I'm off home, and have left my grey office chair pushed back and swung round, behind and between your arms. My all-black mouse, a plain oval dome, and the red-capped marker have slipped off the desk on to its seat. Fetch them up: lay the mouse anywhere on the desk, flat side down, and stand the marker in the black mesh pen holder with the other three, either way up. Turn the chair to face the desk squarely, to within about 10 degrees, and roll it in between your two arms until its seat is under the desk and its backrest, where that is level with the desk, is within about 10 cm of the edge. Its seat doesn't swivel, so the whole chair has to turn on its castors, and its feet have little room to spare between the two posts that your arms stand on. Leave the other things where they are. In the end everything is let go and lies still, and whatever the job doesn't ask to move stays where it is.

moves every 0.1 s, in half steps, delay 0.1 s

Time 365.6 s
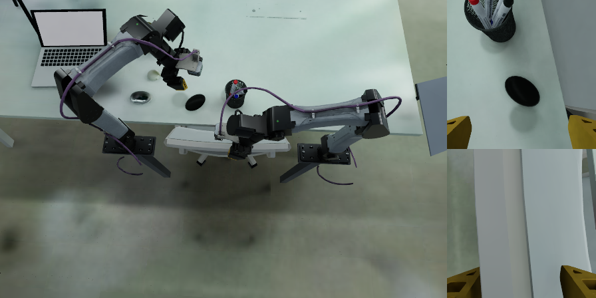C575 R507718307452588496512511599050 L472704365544589492475503403070

R480500472489484511500 L492512503495496506500
R480500472489486509500 L494504499
R480500472489486509500 L498502498
R480500472489488509500
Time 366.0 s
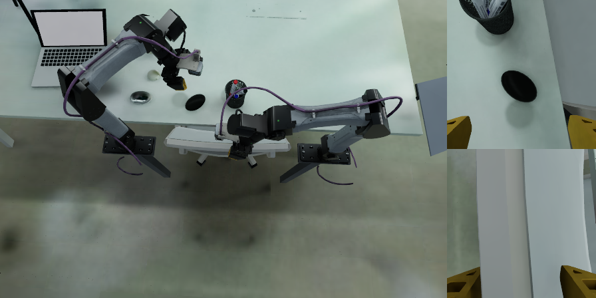C575 R507718307451587496511511599050 L471706366541591490477499403070

R480500472489488509500
R480500472489488509500
R480500472489488509526
R480500472489488509526
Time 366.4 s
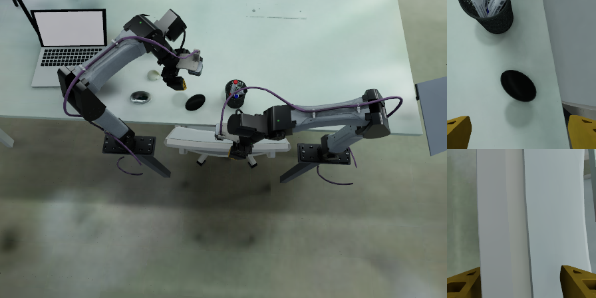C575 R507718306451587494510512599056 L471706366540591490478499403070

R480498480493490509514
R477494488497494508500
R477494490497494510500
R477494490497496508500
R491472493497496508500
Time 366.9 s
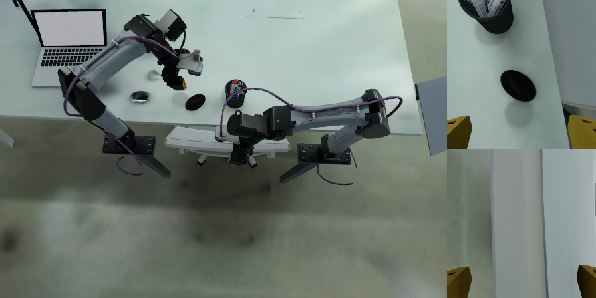C575 R508719304452587490507515599076 L471706366540591490478499403070

R508450497497496508500
R528420504499496508500
R547392508497498508500
R559372511499500508500
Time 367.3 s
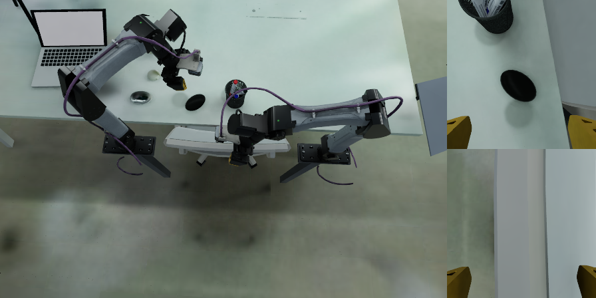C575 R509718303452587488505517598076 L471706366540591490478499403070

R560368523503504508500
R545404530509506507500
R531442534510508503500
R521468538512510501500
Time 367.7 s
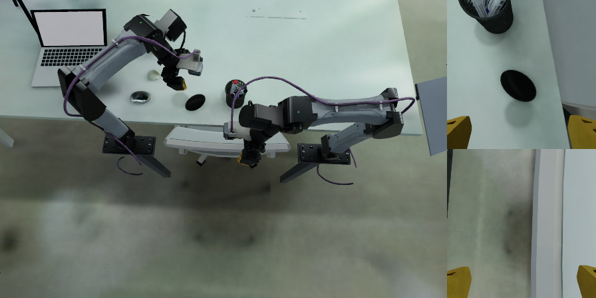C575 R515704300450584480499522597076 L471706366540591490478499403070

R513468539512512503500
R509464539514512505500
R505464540515512507500
R503466536515512509500
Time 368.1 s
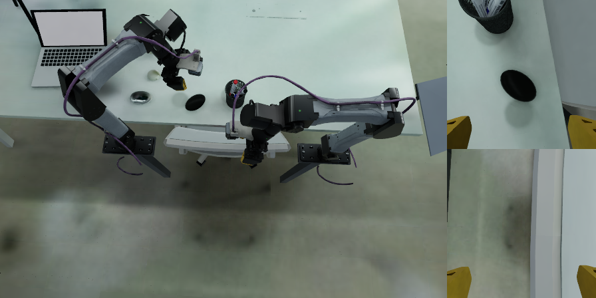C575 R516703301452586480500523597076 L471706366540591490478499403070

R503474530513510507500
R502484522510508505500
R499492514506506501500
R499500508
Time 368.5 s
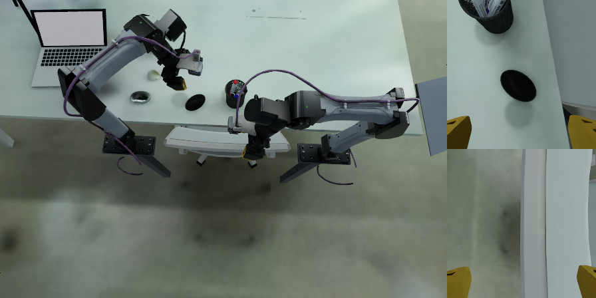C575 R517699304449585485503518598076 L471706366540591490478499403070

hold
hold
hold
hold
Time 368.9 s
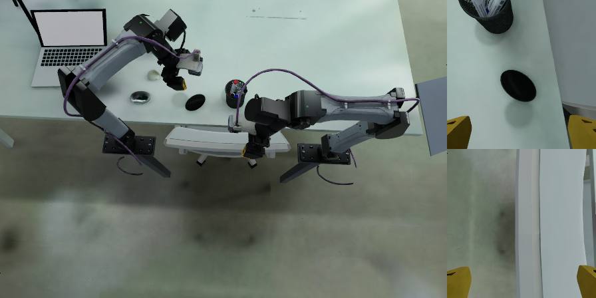C575 R517699305449585487504517598076 L471706366540591490478499403070

hold
hold
hold
hold
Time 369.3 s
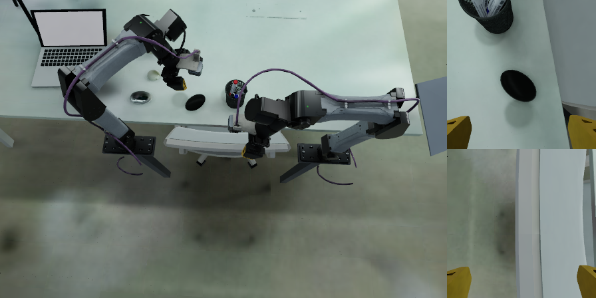C575 R517699305449585487504517599076 L471706366540591490478499403070

hold
hold
hold
hold
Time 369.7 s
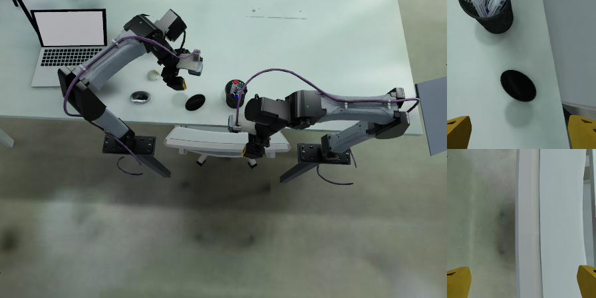C575 R517699305449585487504517599076 L471706366540591490478499403070

hold
hold
hold
hold
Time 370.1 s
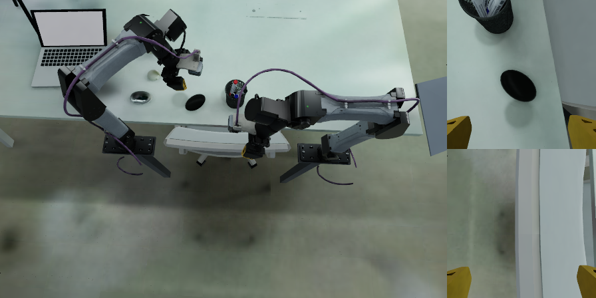C575 R517699305449585487504517599076 L471706366540591490478499403070

done
